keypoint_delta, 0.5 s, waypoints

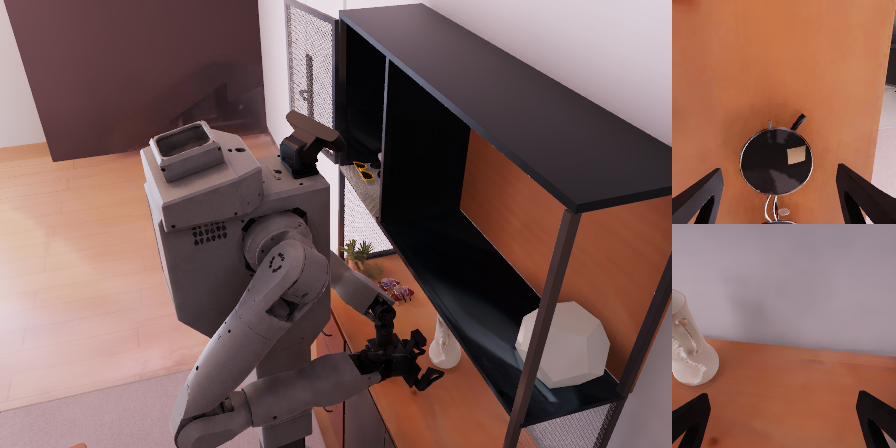R 257 1218 1110, 84 36 40, 43 0 -90, 89. L 163 1484 1350, 6 99 -16, -95 1 -30, 71. Base. Head 17 58. Camera 1521, 0 56 83, 100 0 0

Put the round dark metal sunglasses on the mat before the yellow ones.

R500500500502500496498500504 L498522499505500501494501498 B500500500
